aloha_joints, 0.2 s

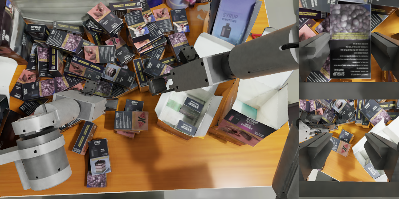R joints 145 -100 -67 -83 4 117 -6, 529 -132 239, 20 37 -91, 33 -90 -29, 47. L joints 33 97 -26 -59 -28 75 -62, 555 42 62, 39 -11 -91, -26 -97 0, 51. Camera 353 -82 728, 28 -3 -96, -2 -100 2
[0.582, 1.685, -0.452, -1.028, -0.487, 1.301, -1.091, 0.69, 2.533, -1.740, -1.167, -1.444, 0.069, 2.048, -0.108, 0.63]

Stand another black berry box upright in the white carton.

[0.575, 1.676, -0.469, -1.060, -0.489, 1.324, -1.109, 0.59, 2.530, -1.757, -1.157, -1.467, 0.068, 2.035, -0.056, 0.66]
